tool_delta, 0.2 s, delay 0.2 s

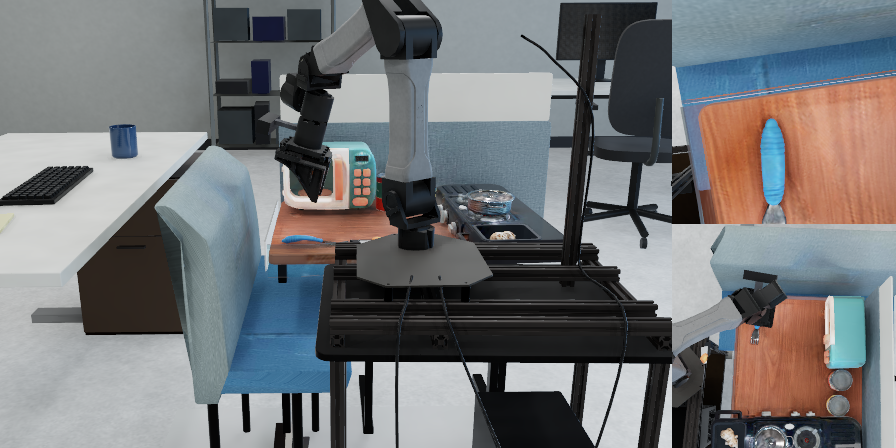R -40 341 1353, -26 96 6, 13 -2 99, 50. Camera 446, 0 29 96, 100 0 0

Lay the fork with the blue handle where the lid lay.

R494487562506496497501
